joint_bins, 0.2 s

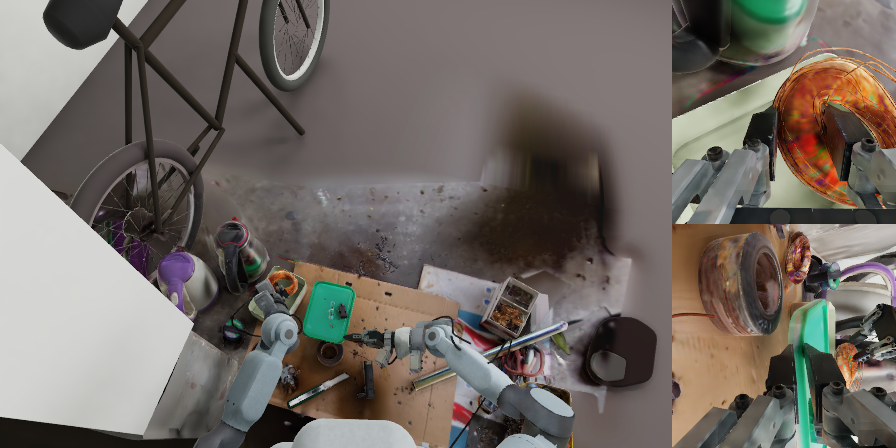R joints -29 49 -44 70 -67 39 27, 405 5 73, 10 95 -31, 8 30 95, 8. L joints 57 -71 -10 -97 -64 20 -58, 562 254 97, 68 23 -69, 51 -83 22, 28. Camera 65 15 1439, 48 2 -88, 3 -100 -1

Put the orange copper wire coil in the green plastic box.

128 128 128 128 128 128 128 0 128 128 128 128 128 128 128 0
